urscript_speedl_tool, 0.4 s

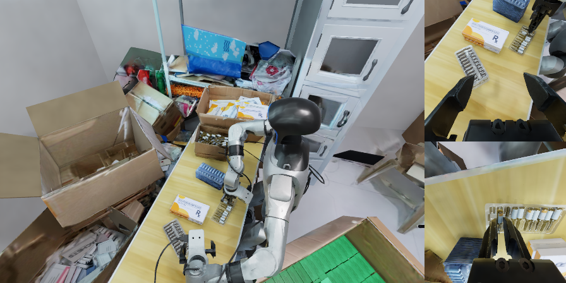R 83 895 472, 4 100 -1, -48 1 -87, 9. L -46 806 256, -2 69 72, 100 -2 5, 82. Camera 920, 0 74 68, 100 0 0

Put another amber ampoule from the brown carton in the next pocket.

speedl(in_tool([0.000, 0.000, 0.000, 0.01, 0.01, -0.02]), a=5) # right
rq_move(181) # right
speedl(in_tool([0.000, 0.000, 0.000, 0.00, 0.00, 0.00]), a=5) # left
rq_move(0) # left
